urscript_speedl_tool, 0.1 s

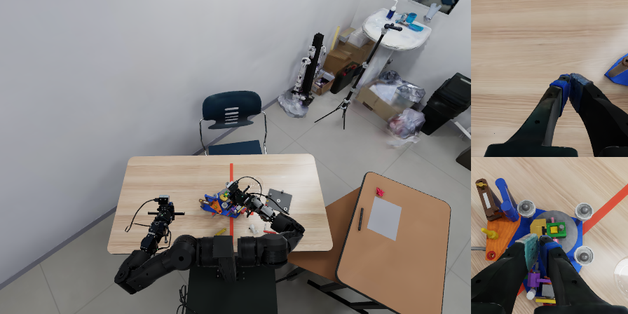R -42 1186 510, -58 64 51, 66 1 75, 0. L -323 1141 440, 1 61 79, 100 1 -2, 0. Camera 1359, -1 85 53, 100 1 0

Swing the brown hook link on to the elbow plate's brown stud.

speedl(in_tool([0.037, -0.041, 0.136, 0.23, 0.03, -0.23]), a=5) # right
rq_move(255) # right
speedl(in_tool([-0.001, 0.008, 0.004, -0.03, 0.02, 0.04]), a=5) # left
rq_move(255) # left
